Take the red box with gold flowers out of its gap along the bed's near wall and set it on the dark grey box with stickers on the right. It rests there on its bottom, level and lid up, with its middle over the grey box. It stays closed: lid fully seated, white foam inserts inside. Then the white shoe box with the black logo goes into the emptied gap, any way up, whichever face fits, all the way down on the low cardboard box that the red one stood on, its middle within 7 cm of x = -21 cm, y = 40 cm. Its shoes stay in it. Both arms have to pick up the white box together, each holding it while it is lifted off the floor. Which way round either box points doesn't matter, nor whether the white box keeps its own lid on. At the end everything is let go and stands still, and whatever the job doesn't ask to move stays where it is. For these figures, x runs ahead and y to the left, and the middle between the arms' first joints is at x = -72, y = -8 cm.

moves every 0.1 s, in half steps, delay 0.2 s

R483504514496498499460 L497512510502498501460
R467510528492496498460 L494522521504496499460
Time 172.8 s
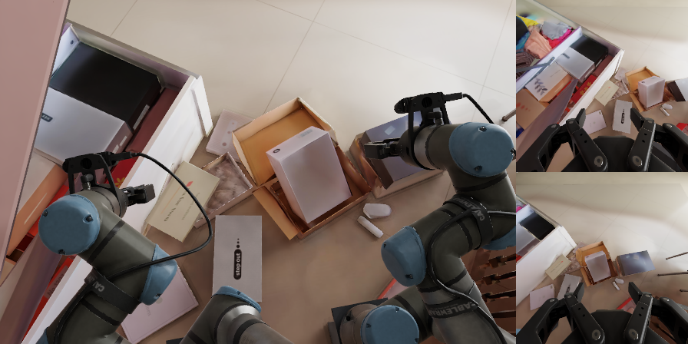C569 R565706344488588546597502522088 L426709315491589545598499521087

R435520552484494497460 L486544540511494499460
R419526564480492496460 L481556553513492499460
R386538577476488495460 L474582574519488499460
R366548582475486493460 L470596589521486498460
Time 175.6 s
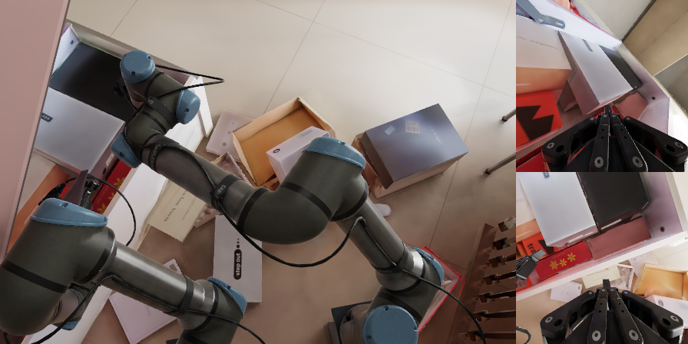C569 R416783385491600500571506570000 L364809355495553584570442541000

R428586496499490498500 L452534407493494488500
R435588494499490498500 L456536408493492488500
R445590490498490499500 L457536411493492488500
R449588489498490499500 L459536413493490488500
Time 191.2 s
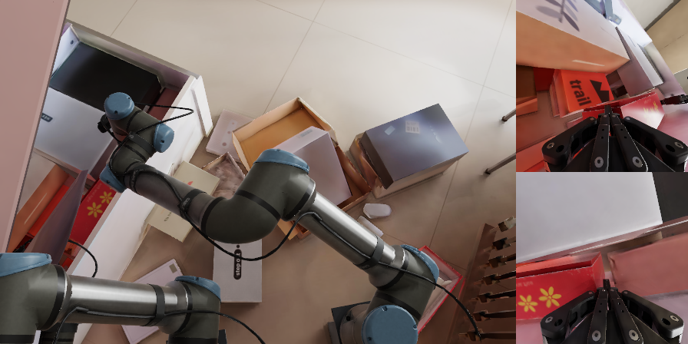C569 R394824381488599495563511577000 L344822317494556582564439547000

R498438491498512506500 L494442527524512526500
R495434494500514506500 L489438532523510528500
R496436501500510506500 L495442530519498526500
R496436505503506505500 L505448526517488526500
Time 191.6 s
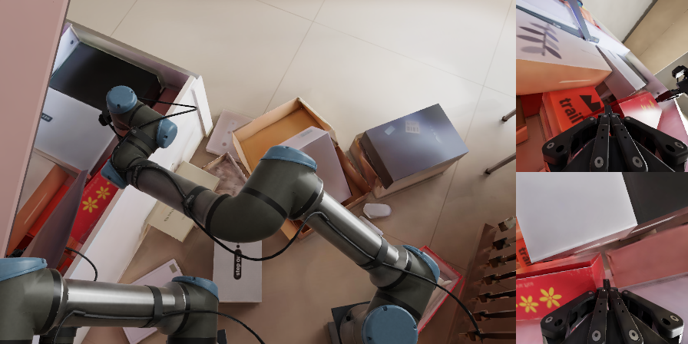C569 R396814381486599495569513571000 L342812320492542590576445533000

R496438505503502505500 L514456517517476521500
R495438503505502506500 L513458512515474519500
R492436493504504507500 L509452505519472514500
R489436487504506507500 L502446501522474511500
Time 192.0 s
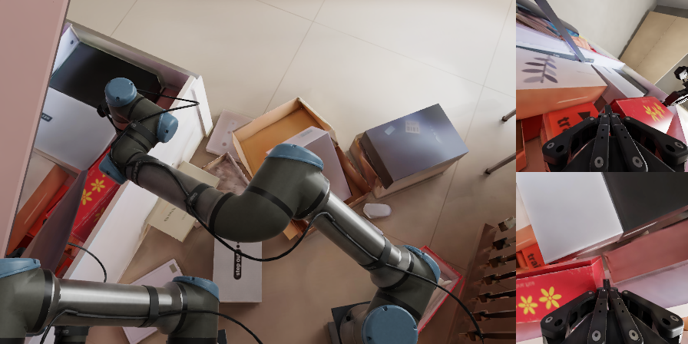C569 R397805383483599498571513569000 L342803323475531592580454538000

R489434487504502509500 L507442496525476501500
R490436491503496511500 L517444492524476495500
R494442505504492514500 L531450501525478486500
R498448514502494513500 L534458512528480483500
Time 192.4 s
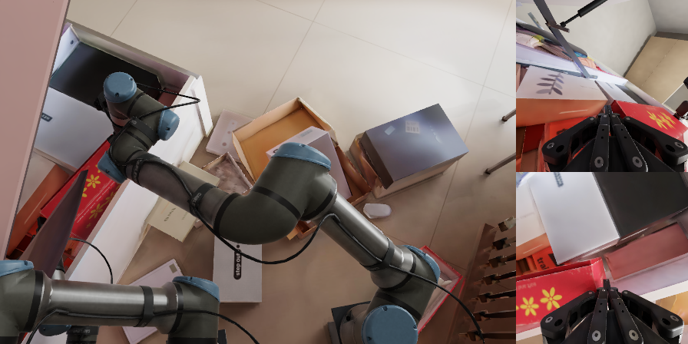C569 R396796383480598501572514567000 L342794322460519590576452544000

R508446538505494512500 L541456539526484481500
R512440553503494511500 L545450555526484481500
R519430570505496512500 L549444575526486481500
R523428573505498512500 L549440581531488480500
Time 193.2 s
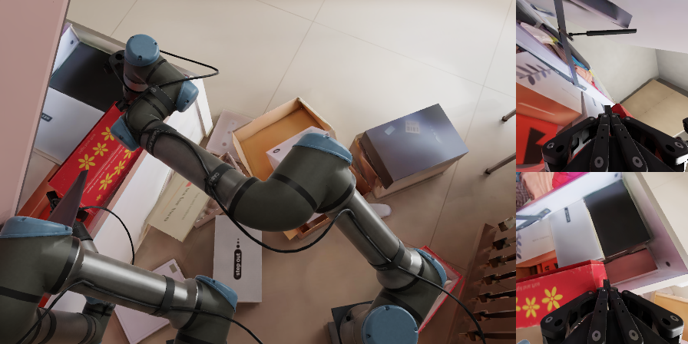C569 R405774405467594508568518571000 L355775340441500581549421536000

R546434572504502509500 L566434588534494489500
R548426572504502509500 L568432590536494492500
R554428574504502509500 L573428592534494499500
R553428576504500509500 L573424594530492505500
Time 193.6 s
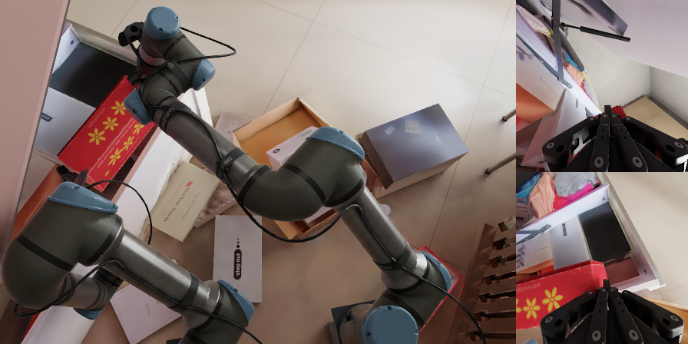C569 R414763420462592512568520570000 L364765354436488576540411521000

R570428552502500509500 L588422569521498514500
R586428525500502506500 L602422544515504521500
R601430504 L613420527500508527500
R600422506497502503500 L614422529492508529500
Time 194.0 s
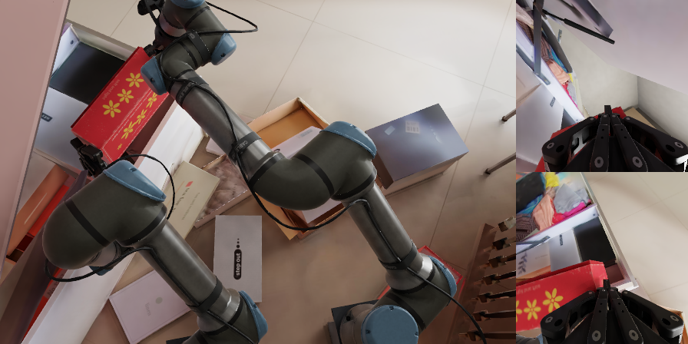C569 R425752431458590514568521570000 L376753366433475570543410510000

R600426500 L612420524483508530500
R600426493495502503500 L610424517479510529500
R599426487494502500500 L607424510475510528500
R600426485494504500500 L607426510473510528500
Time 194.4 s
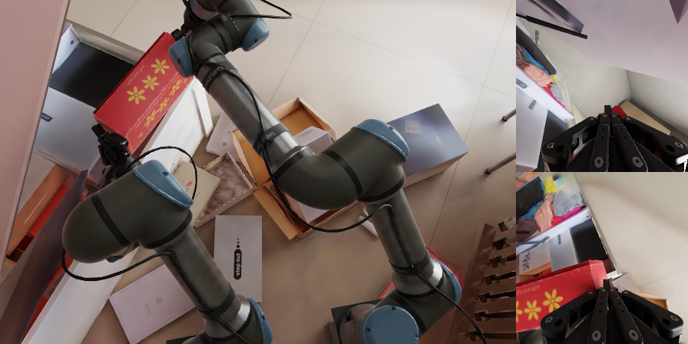C569 R448739434458590514570522568000 L396738369442468575561422514000

R581440486494502500500 L590438507479508521500
R563450485496502501500 L573450507485508516500
R526472489 L540474505491506508500
R507480490 L524488505496504505500
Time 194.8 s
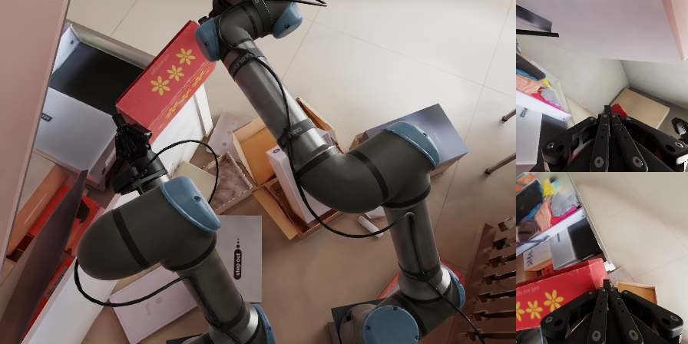C569 R464729433459590512572524565000 L411727370449472581571433521000

R492494491 L509500505
R490496491 L509500505
R490496491 L508500507
R490496491 L508500507
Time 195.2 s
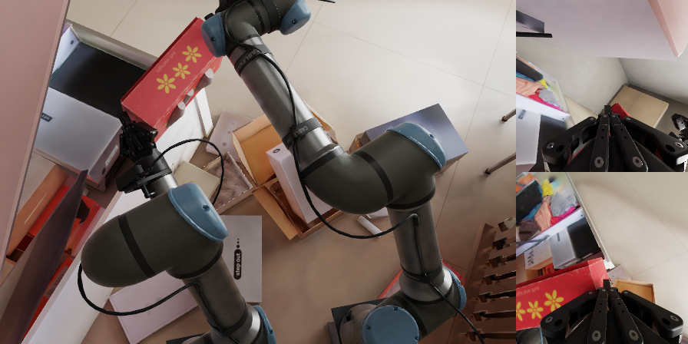C569 R466727433459591512572524565000 L413725370450472582572435522000

R490496491 L508500507
R490496491 L509500505
R490496491 L509500505
R490496491 L509500505
R490496491 L509500505
R490496491 L509500505
R503498488 L517502505
R514500487499500502500 L528504504498504501500
R525502486 L536506504495506503500
R525498486499502502500 L536506504495506503500
R525498486 L538504505497506503500
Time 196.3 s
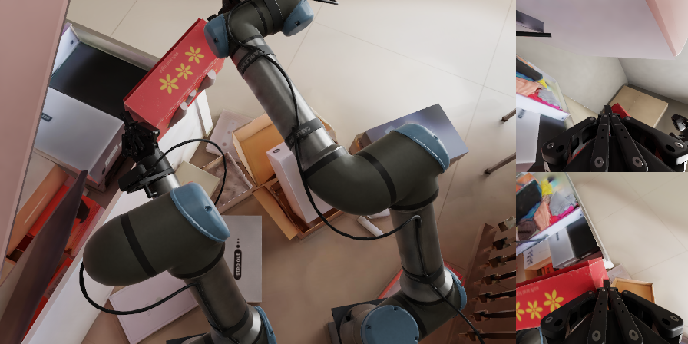C569 R469728432459591513573523564000 L416726370450472582573435522000

R524498488 L538504505498506501500
R524500488498500501500 L537506502497506503500
R524500488 L536506504497506503500
R513496489 L526502503
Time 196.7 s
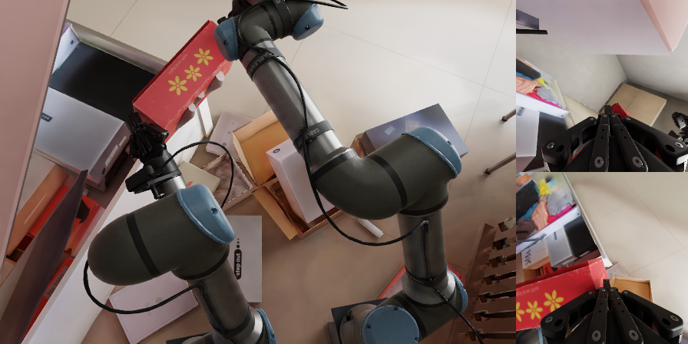C569 R475729432460591513574523563000 L421727370453473584574436521000

R513498489499500502500 L526504503
R514498487499502502500 L526506503498504501500
R525502486 L534508504496504501500
R525500486498502501500 L534510504495506503500
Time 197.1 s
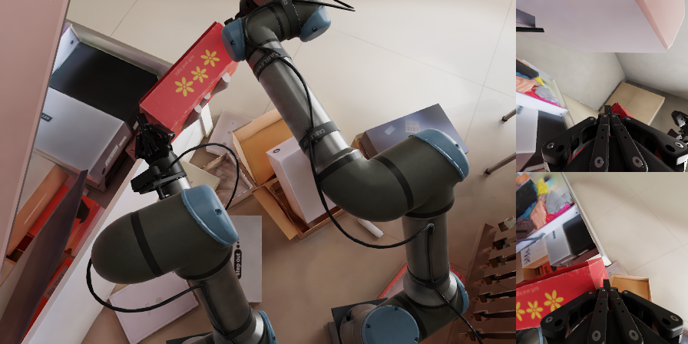C569 R479730431460591513574524563000 L424727370454473584575437521000

R525502486 L536508504497506503500
R522502488498502501500 L534506504497506503500
R524502488 L536508504498506501500
R524502488 L534508504498506501500
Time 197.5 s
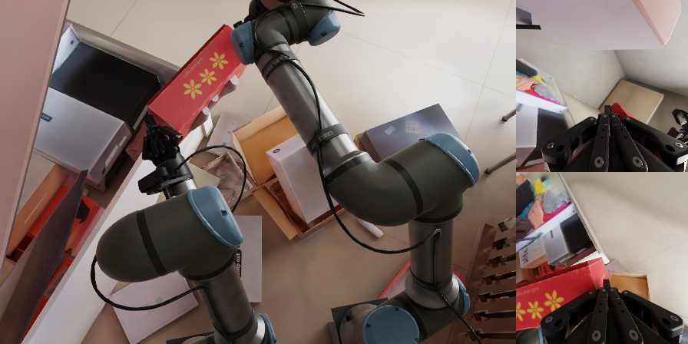C569 R486731430460591514576524561000 L429729370456474586576439521000

R513498489 L526504503
R513500489499502502500 L524506505498504501500
R516500488 L526508503498504501500
R525504486498504501500 L534512506497506503500
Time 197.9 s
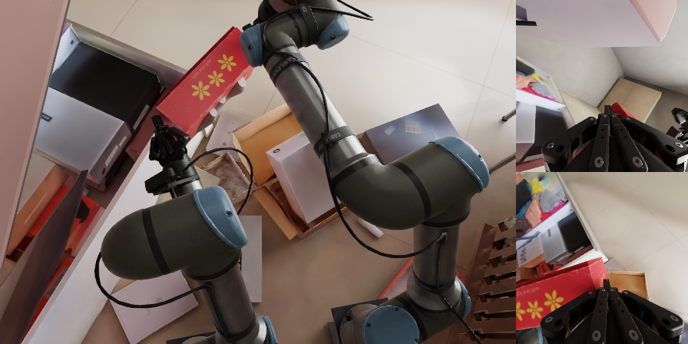C569 R490732429461591514576524560000 L433730370457475587577439520000

R525504486 L532512505497506503500
R524506488498502501500 L532512505498508501500
R525504486499502502500 L534510504498508501500
R522504488 L534510504498506501500
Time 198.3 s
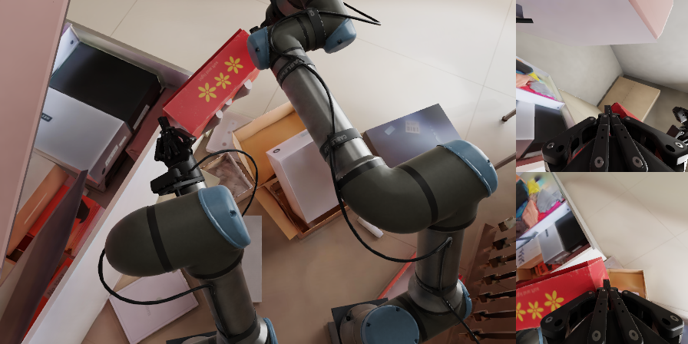C569 R496734428461591514578524558000 L437731370460475588578441519000

R524504488499504502500 L534510504497506503500
R513502489 L524508505
R513500489 L524508505498506501500
R516502488498502501500 L527508506498506501500
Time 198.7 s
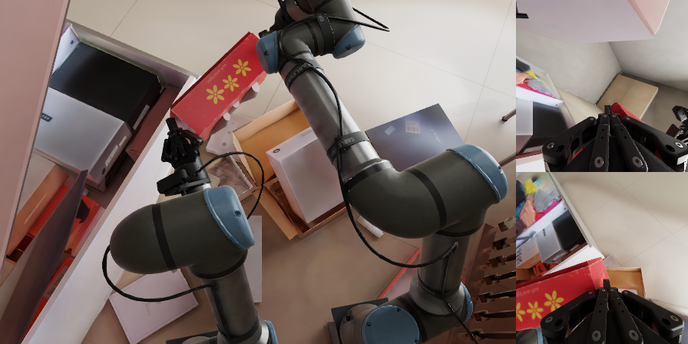C569 R501736427461591515579524556000 L441733370462476589579442518000

R524506488 L534512506498508501500
R523506486498504501500 L532512505498506501500
R522506488 L532512503498508501500
R522504488499504502500 L532512503498506501500
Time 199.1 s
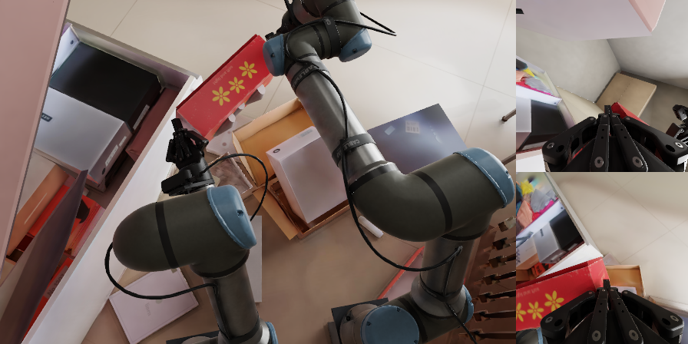C569 R505737426462591515580525554000 L445735371464477590580442517000

R524506488 L534512504498508501500
R524504488499504502500 L534510506498506501500
R513502489 L524506505499506502500
R513502489 L524508505499506502500
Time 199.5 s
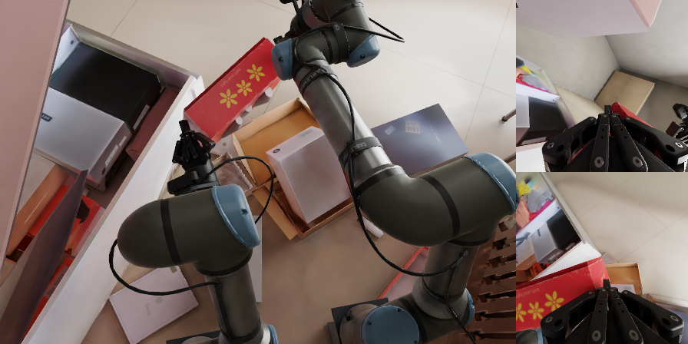C569 R510739425462591516582525552000 L449736371466478591580443516000

R516504488499502502500 L526510505499506502500
R524506488 L534510506498508501500
R522506488499504502500 L534510506498508501500
R522506488 L532510505498508501500
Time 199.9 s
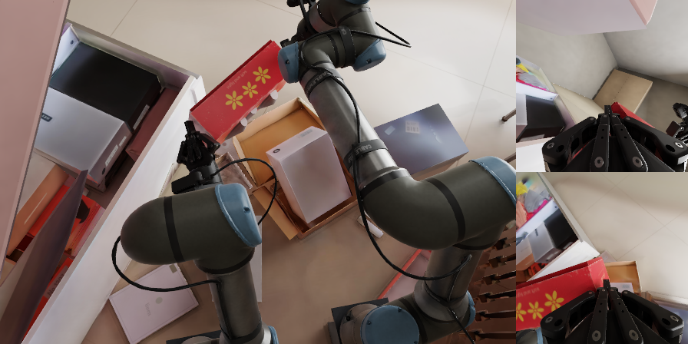C569 R515740424463591517583525550000 L452738371468478592581443514000

R523506486498504501500 L534512506498508501500
R524506488 L534512506498508501500
R522506488498504501500 L534512504498508501500
R513502491 L526508503499506502500
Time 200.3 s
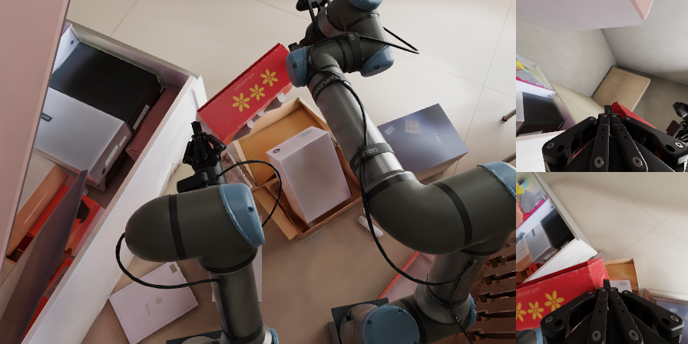C569 R520742423463591517584525548000 L456740372471479593582444513000

R513502489499502502500 L526506503499506502500
R515504490499502502500 L528508504499506502500
R523508486499504502500 L532510505499508502500
R522506488 L532512505499508502500
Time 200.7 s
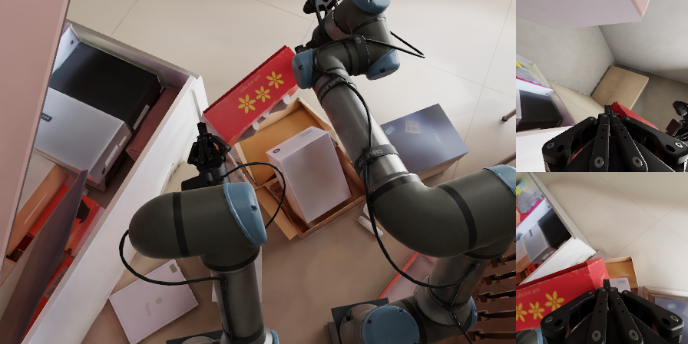C569 R525744422464591518585525546000 L460742372474480594582445511000

R522506488500504500500 L534510506498508501500
R524506488 L536510506498508501500
R522508488499504502500 L534512506498508501500
R522508488498504501500 L534512506499508502500
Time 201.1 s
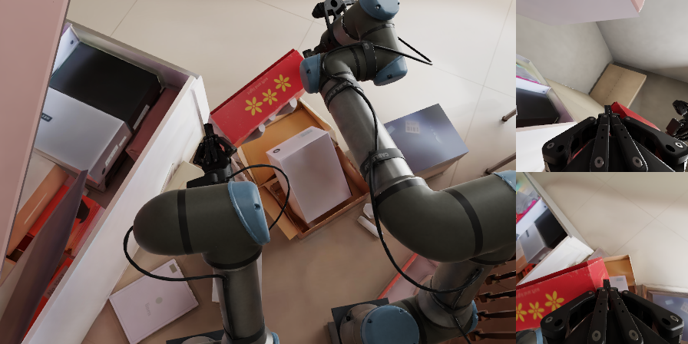C569 R530746421465592519587524543000 L464744373477481595583445509000

R511504491 L526508503499506502500
R513502489 L526506503499506502500
R516506488499502502500 L528508504499506502500
R523508486 L534510504498508501500
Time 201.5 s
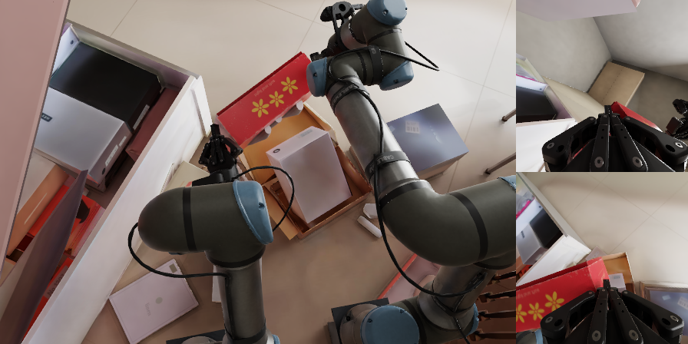C569 R535748420466592519588524541000 L467745373479481596584446508000

R522508488499504502500 L534510504498508501500
R522506488499504502500 L534510504498508501500
R522506488 L534510504499508502500
R522506488499504502500 L534512506499508502500
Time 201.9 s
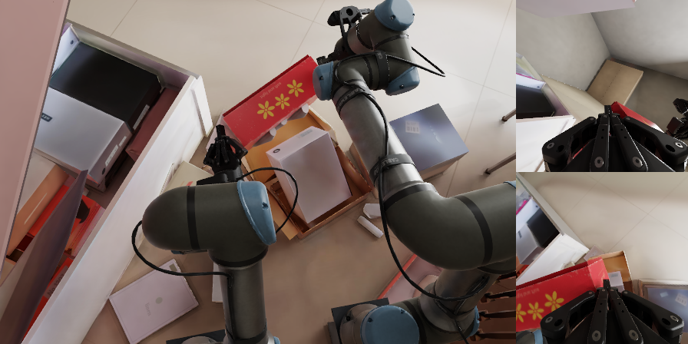C569 R539750418466592520589524539000 L471747373481482597584446506000

R522508488 L534512506499508502500
R513504491498502501500 L528508504500506500500
R513504491498502501500 L528506504500506500500
R513504489499504504500 L529506502500508500500
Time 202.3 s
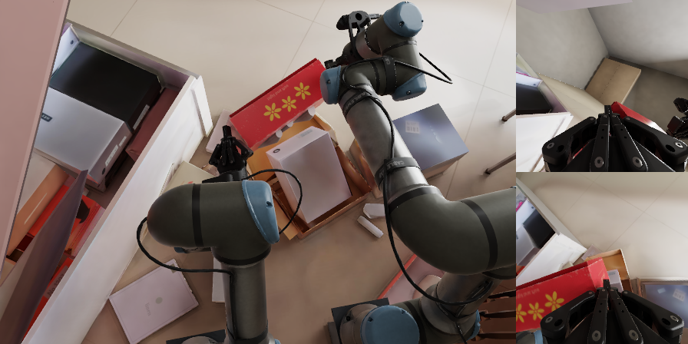C569 R545752417467592521590524536000 L475749374484482597585447504000

R522508488 L534510504498508501500
R522508488499504502500 L534512504498508501500
R522506488 L536512504498508501500
R522508488498504501500 L534512506499508502500
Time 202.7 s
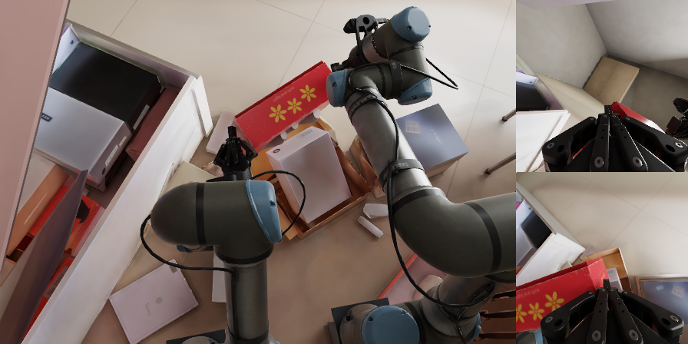C569 R550753416467592522591525534000 L479751374487483598585447502000

R524508488499504502500 L536510504499508502500
R522508488 L534510504499508502500
R511504491 L527506501500506500500
R513504491499502502500 L526508503500508500500
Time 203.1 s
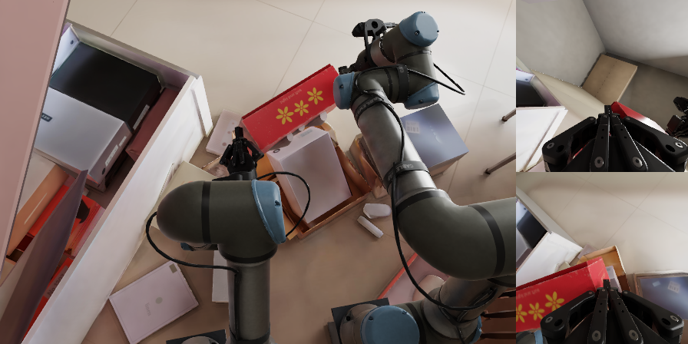C569 R555756414468592522592525531000 L483753375490483598585447500000

R515504492 L530508503500508500500
R522508488499504502500 L536510504498508501500
R522506488499504502500 L537510502498508501500
R522506488499506502500 L534512504498508501500
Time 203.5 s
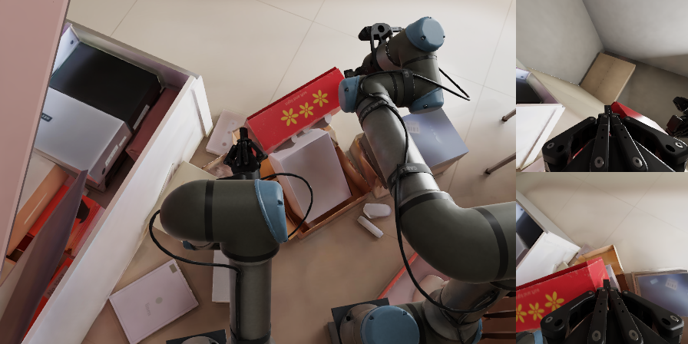C569 R559757413468592523592525529000 L486754375492484598585447498000

R522508488 L536512504500508500500
R522508488499504502500 L536510504500508500500
R522508488 L537510502499508502500
R511504491 L527506501499506502500
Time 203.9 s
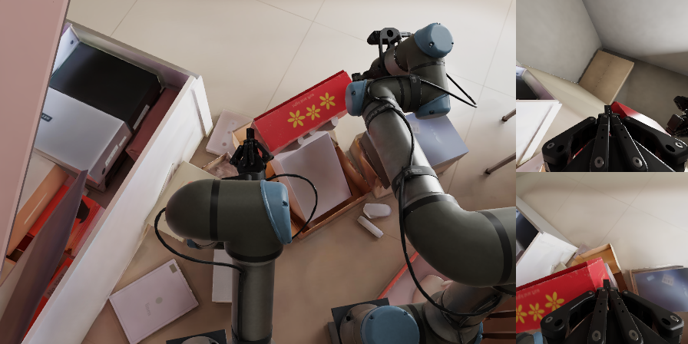C569 R565759412469592524593525526000 L491756376495485599585448496000

R512502493499502502500 L529508502499506502500
R515504492499504502500 L530508503500506500500
R522508488 L537510502498508499500
R522508488498504501500 L536510504498508499500
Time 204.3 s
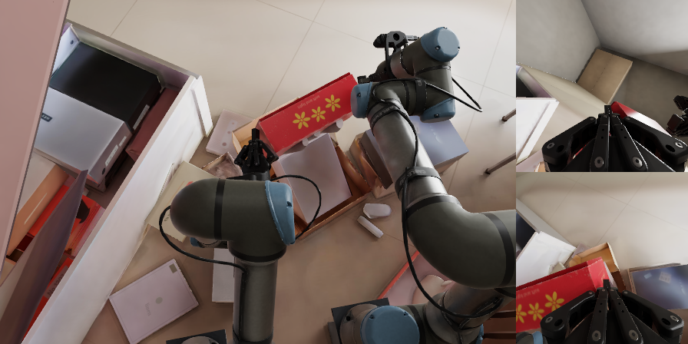C569 R569761410470592524594525524000 L495758376498485599585448494000

R522508488 L536510504498508501500
R522508488499504502500 L536510504499508502500
R524508488499504502500 L539512503499508502500
R522508488 L537512502500508500500
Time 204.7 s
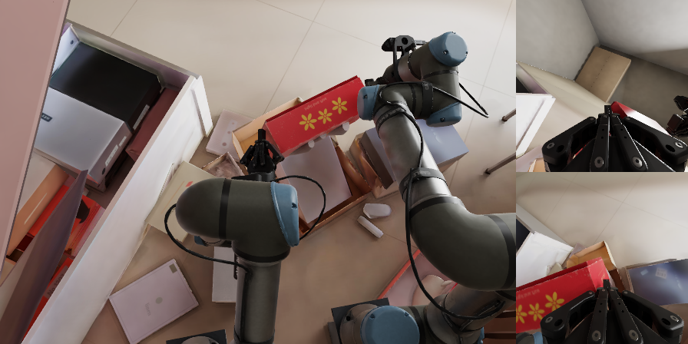C569 R575763409470592524595525521000 L499759377500486599585448492000

R512504493 L529508500500508500500
R511506491499502502500 L527506500500508500500
R515504492 L531508501498508499500
R522508488499506502500 L537510502498508499500
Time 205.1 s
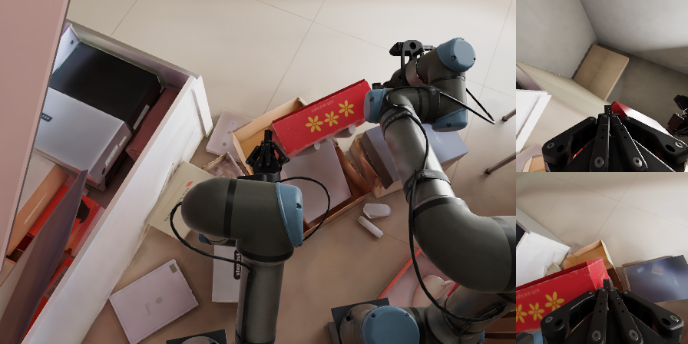C569 R579764408471592525595525519000 L503761377503486599585448490000

R524506490 L539510503498508501500
R522508490499504502500 L537510502499508502500
R524508490499504502500 L539512503499508502500
R522510488 L539512503500508500500
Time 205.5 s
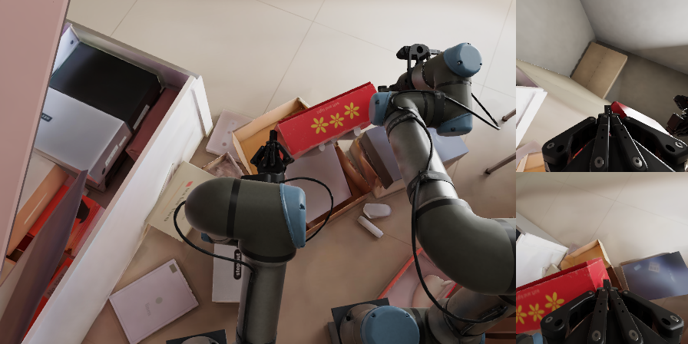C569 R584766406472592525596525516000 L507762378506487599585448488000

R522510488499504502500 L539510501500508500500
R510506493 L529506500
R510506493499502502500 L529506500498506499500
R515506492498502501500 L531508501498506499500
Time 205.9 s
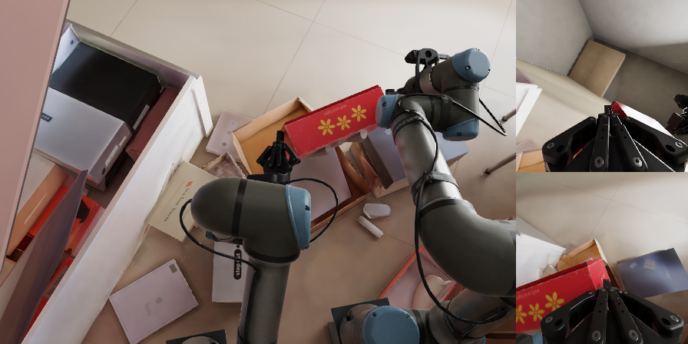C569 R589768404473593526596525513000 L512765378509487599585449486000

R524510490498504501500 L539510501498508499500
R524510490498504501500 L539510501499508502500
R524510490499504502500 L539510501499508502500
R524510488499504502500 L539512501499508502500
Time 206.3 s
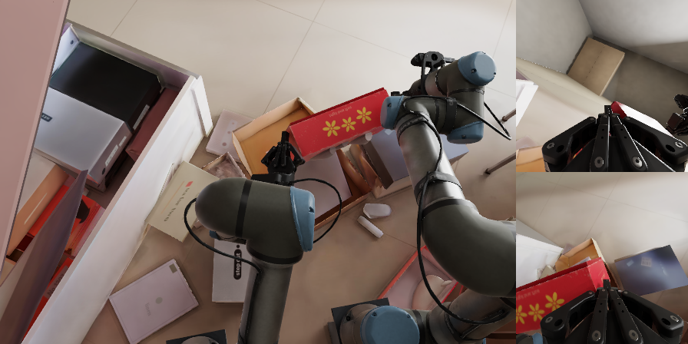C569 R594769403473593526596525510000 L516766379511488599584448485000

R522512488 L539512501498508499500
R522510490499504502500 L539510501498508499500
R510506493 L529506500498506499500
R512506493 L529506500500506500500
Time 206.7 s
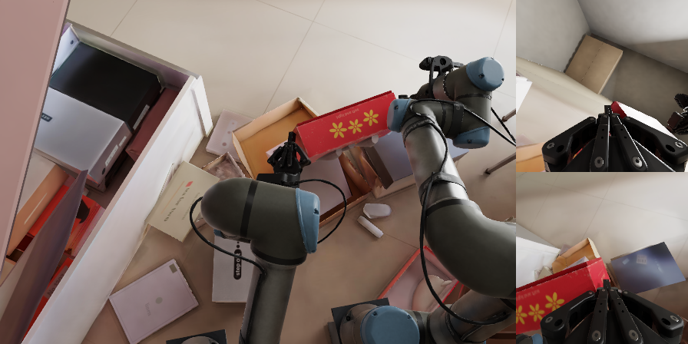C569 R599771401474593527597524508000 L521768379514489598584448483000

R515508492499502504500 L534508499500506500500
R524512490499504504500 L542510500500508500500
R522510490 L539510501498508499500
R522510490498504501500 L539510501498508499500
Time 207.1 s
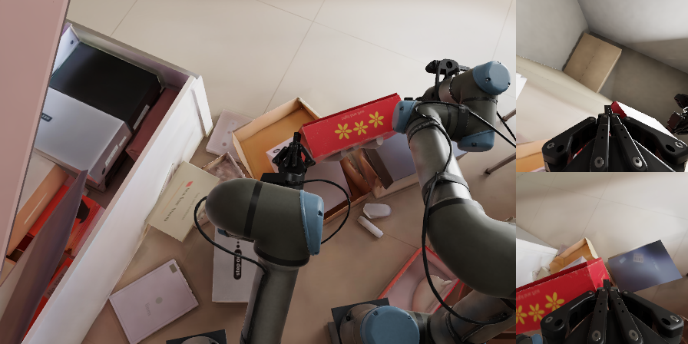C569 R604773400474593527597525505000 L525769380516489598584448481000

R522510490 L540510499498508499500
R522512490498504501500 L540510499499508502500
R522512490499504502500 L540510499499508502500
R512508493 L532508499500506500500
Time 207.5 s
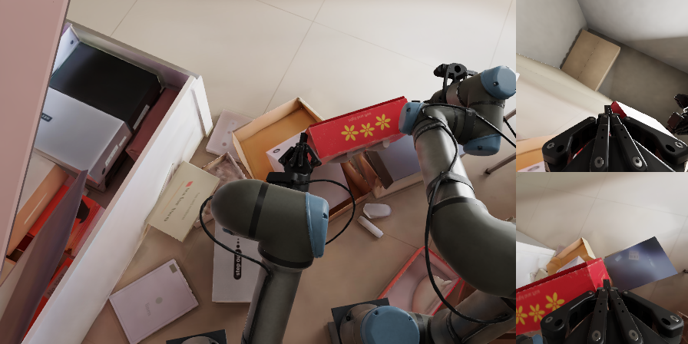C569 R609774399475593527597525502000 L529771380518490598583448479000

R512506493 L532508499498506499500
R515508492499502502500 L534508499498508499500
R524510490 L542510500498508499500
R524510490499504502500 L542510498500508500500
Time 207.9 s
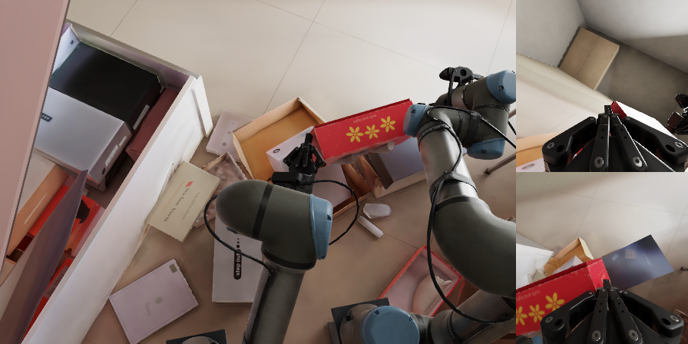C569 R613776397476593528597525500000 L533773381520491598583448478000

R522510490498504501500 L542510498500508500500
R521510492 L540510499500508500500
R524512490497504503500 L542510500498508499500
R523510492 L542510498498508499500
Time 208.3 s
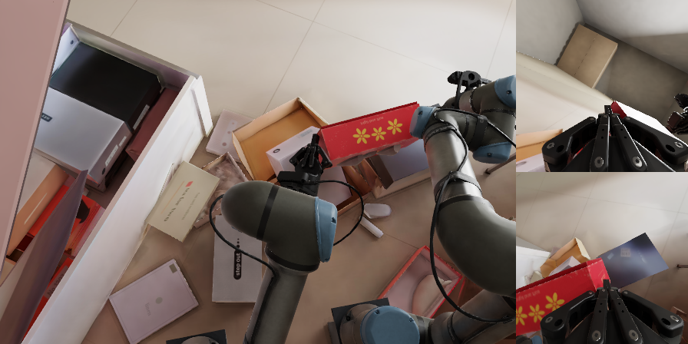C569 R619778396477593528597525497000 L538775381523491597582448476000

R512504495 L530506496498506499500
R512504495499502502500 L530506496500506500500
R514506494 L534508497498506499500
R523510492499504502500 L542510500498508501500
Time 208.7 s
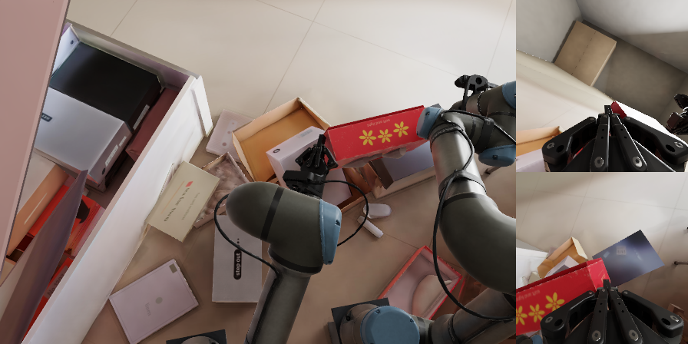C569 R623779394477593527597525495000 L542776381525492596581447475000

R523510492499504502500 L542510498498508501500
R523510492 L542510498500508500500
R523508492499504502500 L542510498500508500500
R523510494 L542512498498508499500
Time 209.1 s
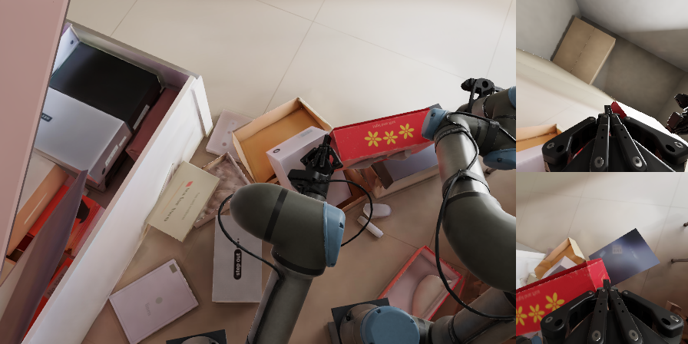C569 R628781393478594528596525492000 L547777382527493596581447473000

R523508494499504502500 L542510498498508499500
R514506496 L533508495498506499500
R512506495 L532506497
R514508496499502502500 L535508495498506499500
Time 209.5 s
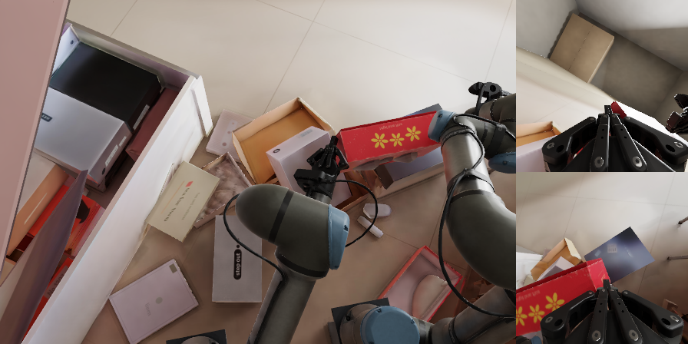C569 R633783391479594528596525490000 L552779382530494595580447472000

R523510494 L543510496498508499500
R523510494499504504500 L543510496498508499500
R525510493 L545510496498508499500
R523510492499504504500 L543510496498506499500
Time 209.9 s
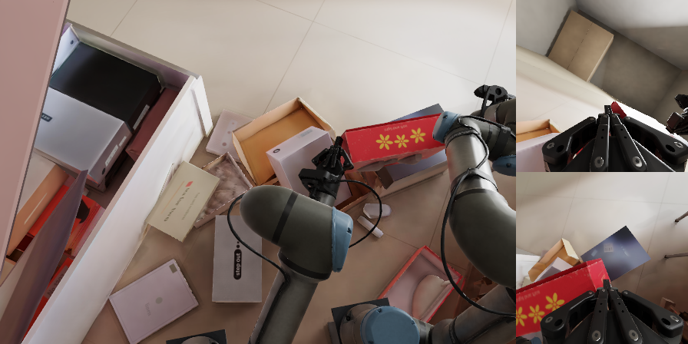C569 R638785390479594528596525488000 L557781382532495595579447471000

R523510494499504502500 L543512496498506499500
R523510494 L543512496498506499500
R513506498 L533508495500506500500
R512506495498502501500 L533506495500506500500
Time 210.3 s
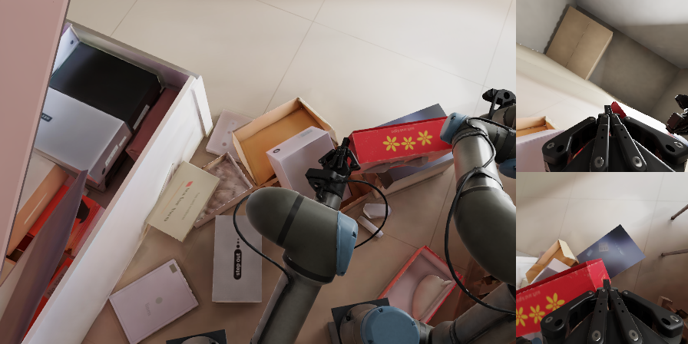C569 R644787389480594528595525485000 L562783382533496594579446470000

R514506496 L535508495498506499500
R523512492498504501500 L543510496498508499500
R523512494 L543512494496508499500
R523512494499504504500 L543512496498508499500
